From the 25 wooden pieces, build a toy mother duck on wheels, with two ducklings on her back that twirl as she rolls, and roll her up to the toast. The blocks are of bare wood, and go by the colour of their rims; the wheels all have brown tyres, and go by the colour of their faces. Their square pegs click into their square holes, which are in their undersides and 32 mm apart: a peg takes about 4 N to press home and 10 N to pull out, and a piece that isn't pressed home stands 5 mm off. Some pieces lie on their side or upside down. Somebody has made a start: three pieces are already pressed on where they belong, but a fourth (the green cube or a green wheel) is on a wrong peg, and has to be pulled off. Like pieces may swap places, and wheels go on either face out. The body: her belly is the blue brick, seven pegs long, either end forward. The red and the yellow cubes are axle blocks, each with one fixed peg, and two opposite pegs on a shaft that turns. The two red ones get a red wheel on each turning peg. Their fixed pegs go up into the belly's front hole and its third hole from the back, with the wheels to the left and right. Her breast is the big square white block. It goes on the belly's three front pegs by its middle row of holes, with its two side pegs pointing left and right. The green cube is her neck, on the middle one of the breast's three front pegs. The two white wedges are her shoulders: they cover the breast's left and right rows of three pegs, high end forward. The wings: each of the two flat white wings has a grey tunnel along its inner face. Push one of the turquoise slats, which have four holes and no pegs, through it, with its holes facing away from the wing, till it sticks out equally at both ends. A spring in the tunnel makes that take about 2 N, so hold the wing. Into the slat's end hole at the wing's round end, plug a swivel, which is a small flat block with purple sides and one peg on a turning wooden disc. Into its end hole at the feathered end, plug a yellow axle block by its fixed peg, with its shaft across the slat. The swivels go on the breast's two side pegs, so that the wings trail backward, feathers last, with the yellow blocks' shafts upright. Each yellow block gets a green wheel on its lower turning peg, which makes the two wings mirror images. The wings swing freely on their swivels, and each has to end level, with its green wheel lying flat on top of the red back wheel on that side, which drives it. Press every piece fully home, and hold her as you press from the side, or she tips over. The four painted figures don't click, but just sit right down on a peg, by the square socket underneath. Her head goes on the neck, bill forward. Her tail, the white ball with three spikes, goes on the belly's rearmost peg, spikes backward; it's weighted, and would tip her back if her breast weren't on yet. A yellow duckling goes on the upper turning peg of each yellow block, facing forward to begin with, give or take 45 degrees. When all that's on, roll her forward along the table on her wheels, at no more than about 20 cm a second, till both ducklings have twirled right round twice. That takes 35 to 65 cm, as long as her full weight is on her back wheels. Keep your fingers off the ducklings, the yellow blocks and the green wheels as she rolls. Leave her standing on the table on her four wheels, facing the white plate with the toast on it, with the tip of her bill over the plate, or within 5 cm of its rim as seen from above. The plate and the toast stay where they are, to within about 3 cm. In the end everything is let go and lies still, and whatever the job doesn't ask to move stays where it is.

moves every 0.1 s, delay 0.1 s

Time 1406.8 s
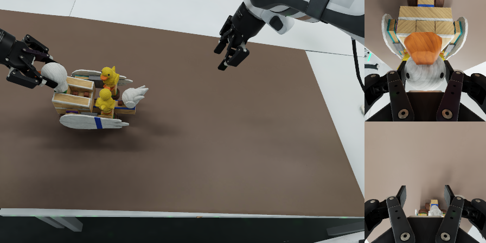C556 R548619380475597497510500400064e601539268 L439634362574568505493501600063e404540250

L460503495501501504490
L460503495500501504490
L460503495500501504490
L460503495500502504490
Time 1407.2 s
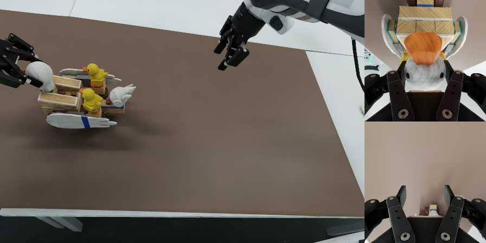C556 R548619380475597497510500400064e601539268 L430634361573568506492500600063e403540250

L461503496500502504490
L461503496500502503490
L461503496499502503490
L461503497499502503490
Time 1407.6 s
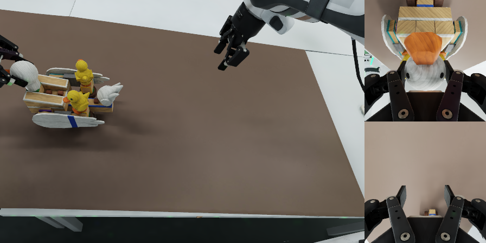C556 R548619380475597497510500400064e601539268 L421634360573568507491499600063e402540250

L461503497499503503490
L462503498499503503490
L461503498499503503490
L461503498498502503490
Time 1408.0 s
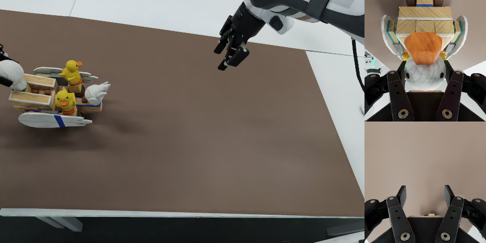C556 R548619380475597497510500400064e601539268 L413634360573568507491499600063e401540251

L461503498499502503490
L460503499499502503490
L460503499499503503490
L459503499499503503490
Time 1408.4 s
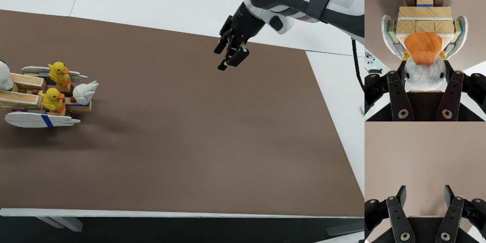C556 R548619380475597497510500400064e601539268 L405634359573568507491499600063e399540253

L459503499499502503490
L459503500499502503490
L459504500499502503490
L459503500499502503490
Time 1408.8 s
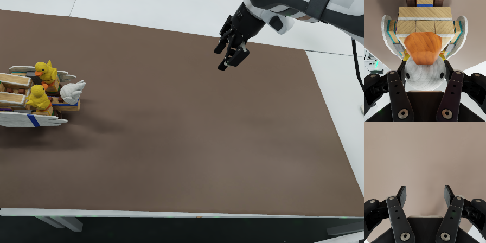C556 R548619380475597497510500400064e601539268 L396634358573568507491499600063e398540255

L460504500499502503490
L467504500499503503490
L470504500499503503490
L473504501499502503490
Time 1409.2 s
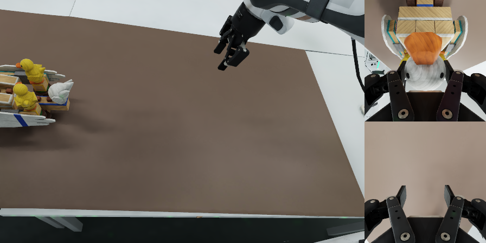C556 R548619380475597497510500400064e601539268 L389634358573568507491499600063e396541258

L474504501499502503490
L477504501499502503490
L477504501499502503490
L477504501499502504490
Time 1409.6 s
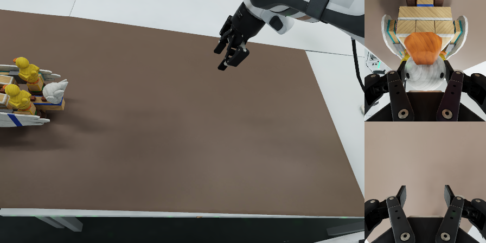C556 R548619380475597497510500400064e601539268 L386634358573568507491500600063e395541259

L476504501499502504490
L477504501500502504490
L478504501500502503490
L481504501500502503490
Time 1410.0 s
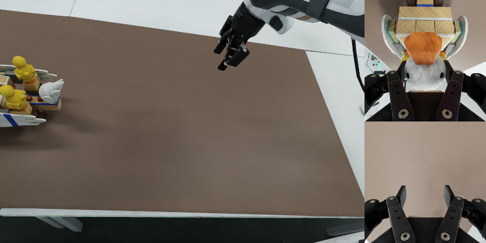C556 R548619380475597497510500400064e601539268 L383634357573568507491500600063e394541260

L482504501499502503490
L485504501499502503490
L486504501499502503490
L486504501499502504490
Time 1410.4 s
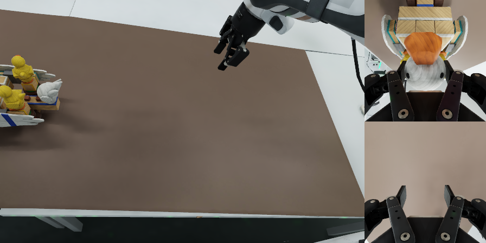C556 R548619380475597497510500400064e601539268 L383634357573568507491500600063e394541261

L486504501500502504490
L486504501500502503490
L489503501500501503490
L492503501
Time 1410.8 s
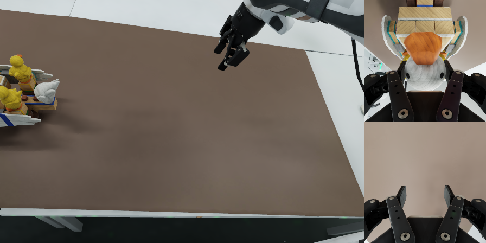C556 R548619380475597497510500400064e601539268 L380634357572569506492500600063e394541261

L496503502
L499503502
L501503502
L501503502
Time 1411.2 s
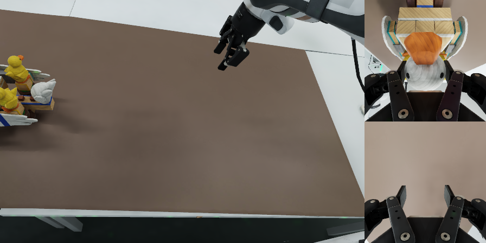C556 R548619380475597497510500400064e601539268 L379634357572570506492500600063e393542262

L501503502
L501503502
L501503502
L501503502
L501503502
L500502501
L500501501
L500501501500500500515
L500501501500500500515
L500501501500500500515
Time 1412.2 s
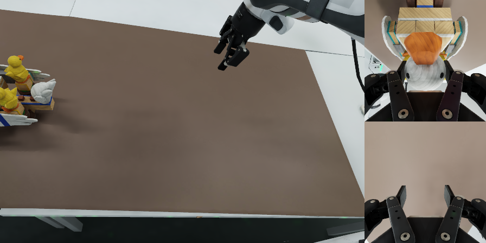C556 R548619380475597497510500400064e601539268 L379634357571570506492500600066e393542262

L500501501500500500512
L502498502
L504496501
L504495501
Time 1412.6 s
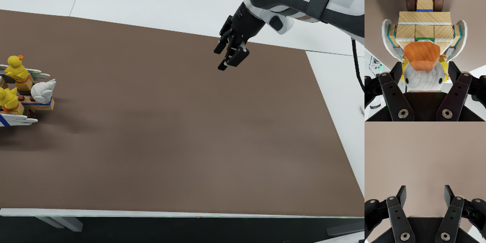C556 R548619380475597497510500400064e601539268 L378636358572570505493500600077e393542263

L503496500
L502496499
L502497498
L502497498
L502497498
L502497498
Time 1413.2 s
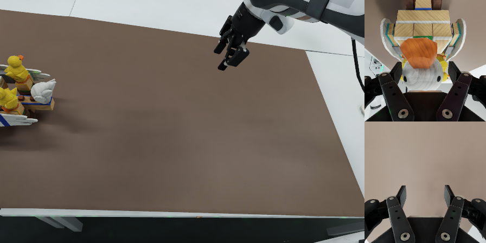C556 R548619380475597497510500400064e601539268 L378635358571570505493500600077e393542263

L502498498
L502499498
L503500498
L502501498
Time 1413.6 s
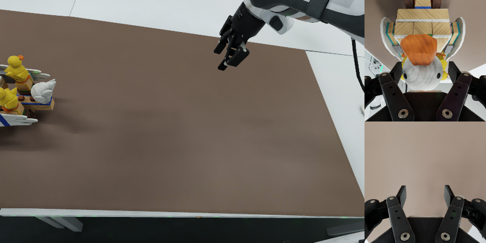C556 R548619380475597497510500400064e601539268 L378634358571570506492500600077e393542262

L502501499
hold
hold
hold
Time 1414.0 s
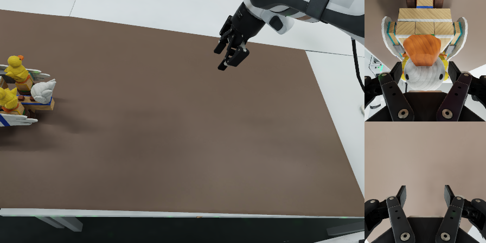C556 R548619380475597497510500400064e601539268 L379634357571570506492500600077e393542262

L497497501
L495494501
L488485500
L482476499
L479462499
L479452499
L483446499
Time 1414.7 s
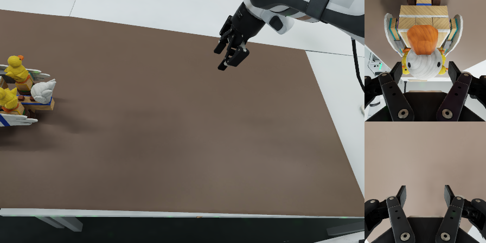C556 R548619380475597497510500400064e601539268 L375626357572569508490499600077e393541260

L487445498
L490456498
L492467498498502501500
L493482498498502501500
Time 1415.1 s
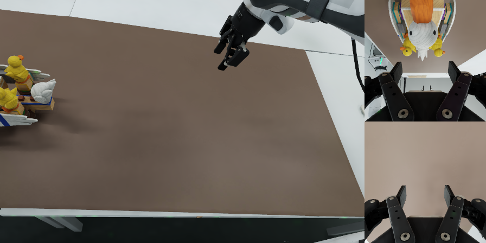C556 R548619380475597497510500400064e601539268 L373611358572569508490498600077e394541258

L493493498498502501500
L493499498498502501500
L493501497498502501500
L493501497498502501500
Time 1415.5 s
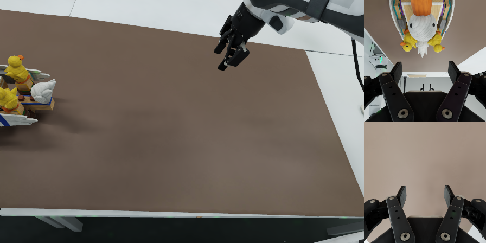C556 R548619380475597497510500400064e601539268 L373609358572569508490498600077e394541258

L493501497498502501500
L494500499
L496501501
L498502503
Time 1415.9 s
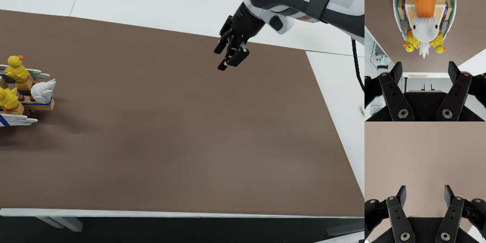C556 R548619380475597497510500400064e601539268 L372608356571570507491499600077e394541258

L499503504
L500503503
L500502502
hold
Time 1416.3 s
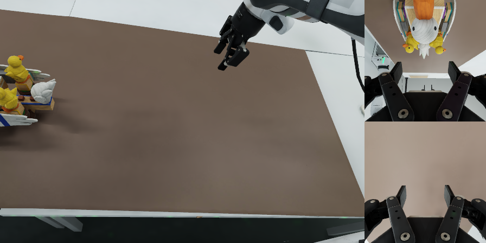C556 R548619380475597497510500400064e601539268 L372609357571570506492500600077e393541259

hold
L501498499
L501499499
hold
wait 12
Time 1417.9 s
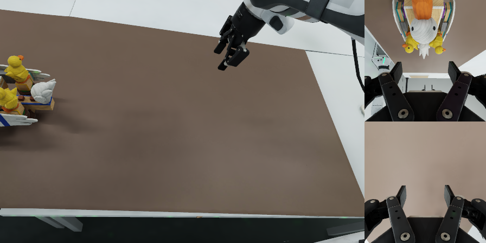C556 R548619380475597497510500400064e601539268 L372609357571570506492500600077e393541259

hold
hold
hold
hold
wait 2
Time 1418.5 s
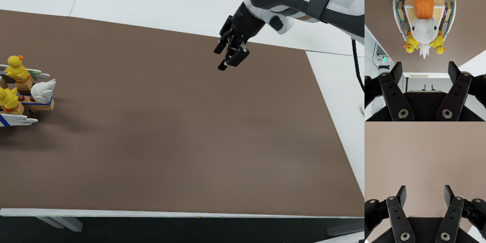C556 R548619380475597497510500400064e601539268 L372609357572570506492500600077e393541259

hold
hold
hold
hold
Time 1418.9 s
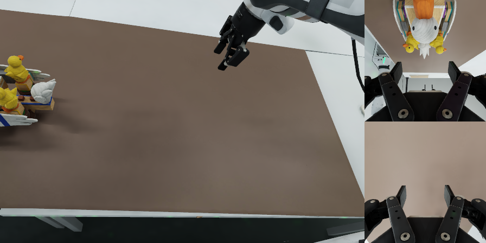C556 R548619380475597497510500400064e601539268 L372609357572570506492500600077e393541259

hold
hold
hold
hold
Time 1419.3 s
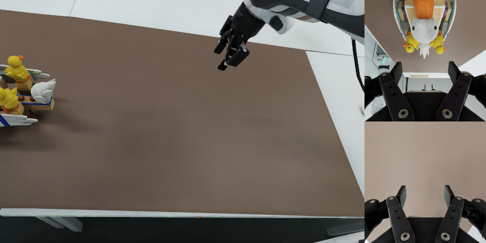C556 R548619380475597497510500400064e601539268 L372609357572570506492500600077e393541259

hold
hold
hold
hold
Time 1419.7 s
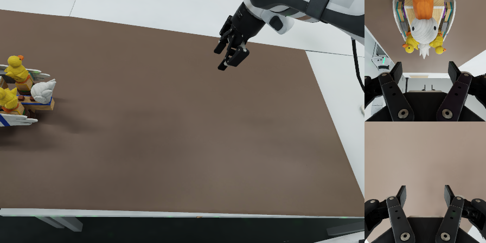C556 R548619380475597497510500400064e601539268 L372609357571570506492500600077e393541259

done
